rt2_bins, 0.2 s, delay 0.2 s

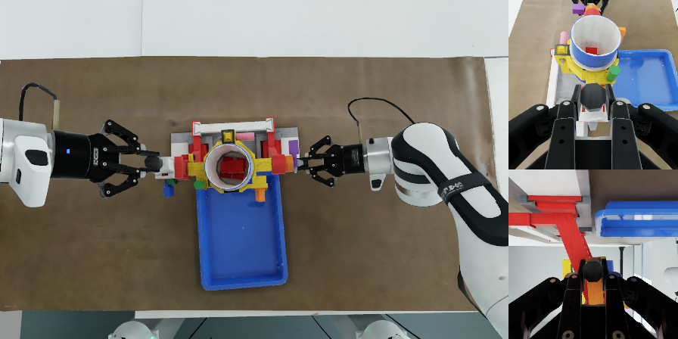R 560 -122 119, -3 91 -42, -100 -4 -1, 22. L 538 202 329, 2 -70 -71, -100 -4 1, 29. Camera 459 2 858, 12 0 -99, -1 -100 0

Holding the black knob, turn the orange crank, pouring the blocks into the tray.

0 139 128 137 127 128 128 255 128 128 128 128 128 128 255
